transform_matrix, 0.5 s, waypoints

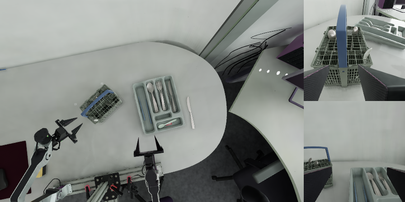R 237 -309 205, 100 -6 -1, -6 -100 0, 89. L 404 71 169, 47 -73 -49, -84 -54 -1, 42. Camera 348 -358 1094, 10 -2 -99, -20 -98 0
right matrix: 0.011 -0.060 0.998 0.237 -0.004 -0.998 -0.060 -0.309 1.000 -0.003 -0.011 0.205; gripper: 0.089
left matrix: 0.258 -0.844 0.470 0.404 -0.416 -0.536 -0.734 0.071 0.872 -0.006 -0.490 0.169; gripper: 0.042

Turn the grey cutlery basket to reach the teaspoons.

left matrix: 0.269 -0.842 0.467 0.431 -0.418 -0.539 -0.732 0.033 0.868 0.002 -0.497 0.136; gripper: 0.035
